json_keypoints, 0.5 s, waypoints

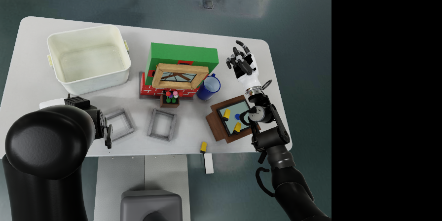R 621 -181 233, 52 50 70, 84 -46 -30, 42, tips -66 116 176, -73 177 192, -67 123 143, -86 121 132, -107 126 124. L 372 364 48, -15 -7 -99, 75 64 -16, 21, tips 31 115 191, 33 173 200, 40 128 150, 61 130 141, 82 136 135. Camera 195 170 748, 31 -19 -93, 0 -98 20
{"right": {"points": [559.5, -240.9, 149.3, 595.3, -166.8, 241.8, 647.3, -194.9, 223.6], "thumb": [-66.2, 116.1, 176.5], "index": [-73.3, 177.1, 191.9], "middle": [-66.5, 122.9, 143.1], "ring": [-86.4, 121.2, 132.4], "little": [-107.2, 125.8, 123.9]}, "left": {"points": [389.4, 373.0, 166.2, 387.0, 377.2, 44.5, 356.4, 351.2, 51.1], "thumb": [30.8, 114.8, 190.6], "index": [33.4, 173.1, 199.8], "middle": [39.8, 128.4, 149.8], "ring": [60.5, 130.2, 140.8], "little": [81.5, 135.6, 134.6]}}

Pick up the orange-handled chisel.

{"right": {"points": [558.0, -240.7, 149.0, 595.2, -167.4, 241.1, 644.5, -193.8, 223.6]}, "left": {"points": [391.2, 332.4, 217.7, 370.8, 269.3, 117.2, 355.8, 261.0, 127.5], "thumb": [30.8, 115.0, 190.6], "index": [33.4, 172.7, 199.8]}}
